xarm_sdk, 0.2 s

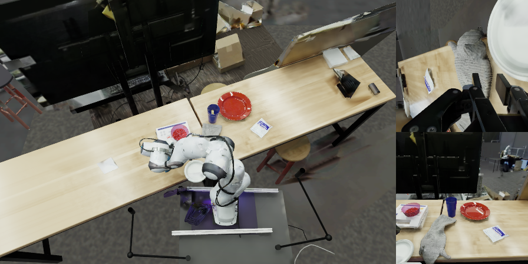R 227 222 113, 4 -84 -55, -5 54 -84, 26. Camera -407 197 1686, 46 -1 -89, 0 -100 1
arm.set_servo_cartesian([226.7, 222.1, 113.3, -123.1, -1.0, -176.4])
arm.set_gripper_position(251)

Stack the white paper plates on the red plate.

arm.set_servo_cartesian([190.1, 291.0, 74.5, -121.8, -0.6, -179.8])
arm.set_gripper_position(247)
